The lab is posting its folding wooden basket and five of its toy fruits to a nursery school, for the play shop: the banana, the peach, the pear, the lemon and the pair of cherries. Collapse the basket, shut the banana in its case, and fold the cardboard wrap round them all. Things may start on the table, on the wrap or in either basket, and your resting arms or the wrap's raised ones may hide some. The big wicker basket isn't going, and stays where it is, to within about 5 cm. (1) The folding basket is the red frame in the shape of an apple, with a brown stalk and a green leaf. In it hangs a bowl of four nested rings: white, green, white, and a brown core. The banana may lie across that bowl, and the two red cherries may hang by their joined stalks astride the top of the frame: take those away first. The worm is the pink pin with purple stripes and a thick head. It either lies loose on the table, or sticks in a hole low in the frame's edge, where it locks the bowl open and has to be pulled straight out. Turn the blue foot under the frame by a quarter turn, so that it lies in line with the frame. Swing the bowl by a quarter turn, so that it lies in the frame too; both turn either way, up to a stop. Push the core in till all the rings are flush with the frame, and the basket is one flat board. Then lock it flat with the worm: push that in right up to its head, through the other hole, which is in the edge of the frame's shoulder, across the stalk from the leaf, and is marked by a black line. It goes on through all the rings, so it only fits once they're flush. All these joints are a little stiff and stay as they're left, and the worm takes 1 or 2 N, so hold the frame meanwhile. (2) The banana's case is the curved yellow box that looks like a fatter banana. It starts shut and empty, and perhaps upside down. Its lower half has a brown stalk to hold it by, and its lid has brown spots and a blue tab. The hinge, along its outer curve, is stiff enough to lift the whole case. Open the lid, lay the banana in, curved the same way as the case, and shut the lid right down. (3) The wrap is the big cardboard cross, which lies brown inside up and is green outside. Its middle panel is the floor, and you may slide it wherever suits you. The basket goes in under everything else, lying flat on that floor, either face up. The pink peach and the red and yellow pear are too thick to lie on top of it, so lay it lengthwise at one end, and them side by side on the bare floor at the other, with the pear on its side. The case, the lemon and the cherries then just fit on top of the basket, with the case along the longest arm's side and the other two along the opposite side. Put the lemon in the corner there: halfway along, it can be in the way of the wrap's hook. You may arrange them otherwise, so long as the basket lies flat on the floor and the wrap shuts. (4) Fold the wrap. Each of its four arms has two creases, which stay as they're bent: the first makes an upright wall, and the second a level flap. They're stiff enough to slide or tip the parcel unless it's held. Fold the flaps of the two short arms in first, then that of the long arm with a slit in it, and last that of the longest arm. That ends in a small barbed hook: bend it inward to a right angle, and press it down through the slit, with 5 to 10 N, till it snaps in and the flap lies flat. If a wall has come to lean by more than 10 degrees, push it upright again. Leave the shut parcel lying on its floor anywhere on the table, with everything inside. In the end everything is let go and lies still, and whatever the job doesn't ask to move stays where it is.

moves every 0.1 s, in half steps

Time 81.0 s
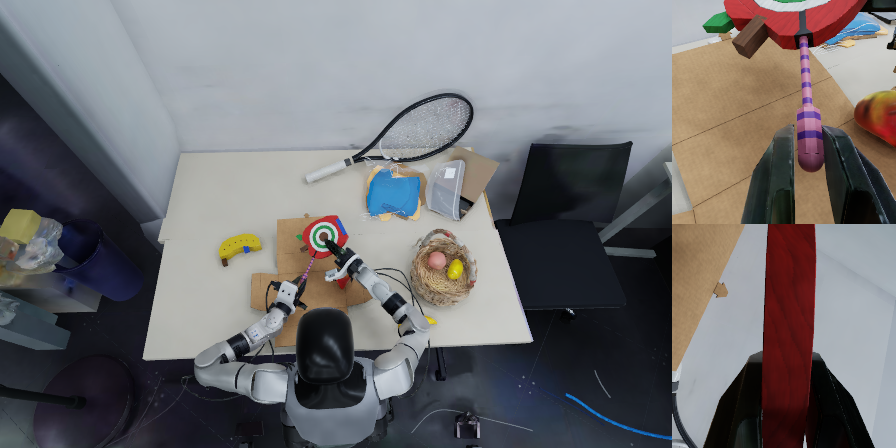C559 R495755389430496571473409469014e555752319 L478768364544520588589507454013e424746295

L503488512
L505488514
L505488514
L505488516
L505488516
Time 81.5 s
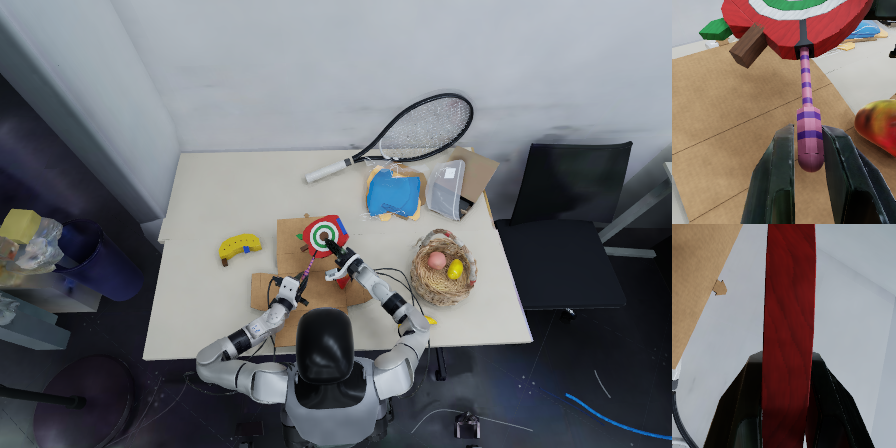C559 R495755389431496572473409469014e555752319 L480767366544520587588506454013e425747297

L505488514
R498502498 L505488514
L505486514
R498502498 L505486516
L505484518
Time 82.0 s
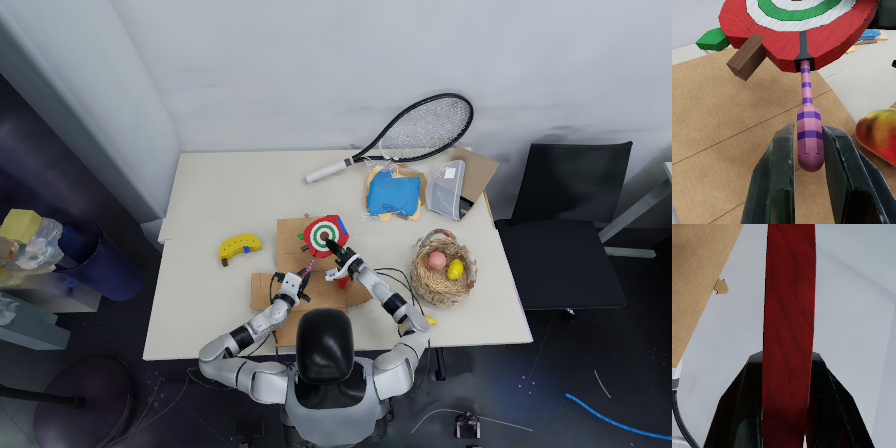C559 R495755389431496572473409469014e556752319 L481766369544521587588506454013e426747299

L505484516
L505484516
L505484516
L505484518
L505484518
